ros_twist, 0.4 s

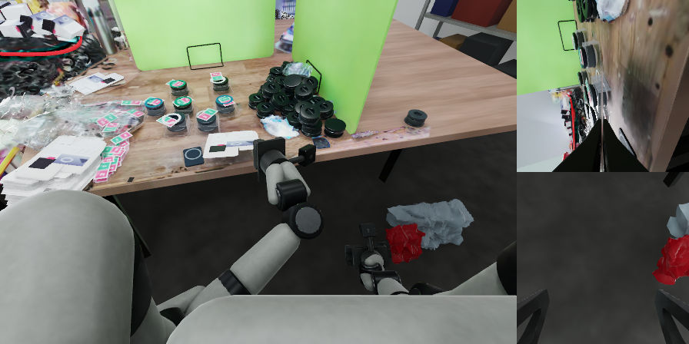R 490 -292 -314, 75 -11 -65, 0 -98 18, 90. L 559 59 73, 90 31 -29, -29 -4 -95, 1. Base. Camera 63 59 491, 70 1 -72, 0 -100 0

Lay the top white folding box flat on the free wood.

right_twist: {linear: {x: 0.000, y: 0.000, z: 0.000}, angular: {x: 0.00, y: 0.00, z: 0.00}}
right_gripper: {position: 0.089}
left_twist: {linear: {x: -0.002, y: -0.005, z: -0.006}, angular: {x: 0.01, y: 0.01, z: -0.01}}
left_gripper: {position: 0.000}
cmd_vel: {linear: {x: 0.000, y: 0.000}, angular: {z: 0.000}}
